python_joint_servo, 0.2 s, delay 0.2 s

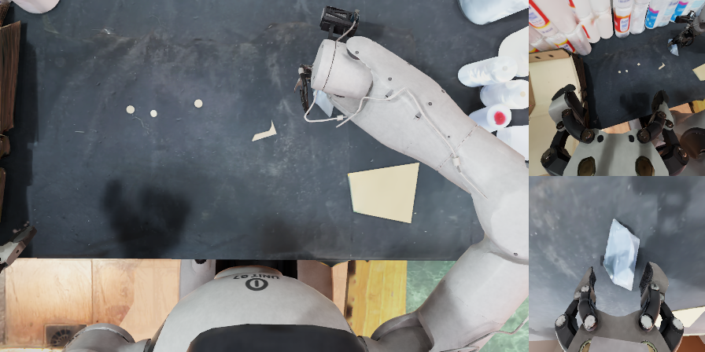R joints 31 -65 -34 -84 54 57 43, 506 -145 23, 21 -4 -98, -21 -98 0, 82. L joints -12 34 -56 -131 -41 6 -77, 251 344 373, 79 -21 -58, -28 -96 -2, 120. Camera 303 3 860, -1 -2 -100, 1 -100 2
right.servo_j([0.544, -1.135, -0.586, -1.462, 0.946, 0.993, 0.742])
right.gripper.move(0.082)
left.servo_j([-0.202, 0.598, -0.977, -2.289, -0.715, 0.096, -1.340])
left.gripper.move(0.120)

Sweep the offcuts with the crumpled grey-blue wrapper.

right.servo_j([0.559, -1.134, -0.588, -1.469, 0.948, 0.998, 0.750])
left.servo_j([-0.191, 0.607, -0.982, -2.289, -0.720, 0.090, -1.332])
